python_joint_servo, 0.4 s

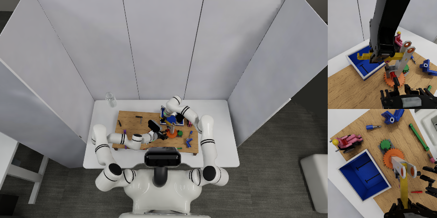R joints 86 96 -129 -43 -98 -77 349, 446 -13 257, 14 18 -97, -83 56 -1, 13. L joints -59 -85 158 107 156 43 -248, 357 -15 209, 44 -50 -75, -69 -72 7, 21. Camera -162 13 1510, 48 -2 -87, -1 -100 2
right.servo_j([1.497, 1.672, -2.247, -0.753, -1.711, -1.344, 6.099])
right.gripper.move(0.013)
left.servo_j([-1.038, -1.476, 2.753, 1.868, 2.730, 0.759, -4.337])
left.gripper.move(0.021)

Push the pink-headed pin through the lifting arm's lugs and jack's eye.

right.gripper.move(0.000)
left.servo_j([-0.934, -1.337, 2.909, 1.718, 2.776, 0.219, -4.118])
left.gripper.move(0.026)
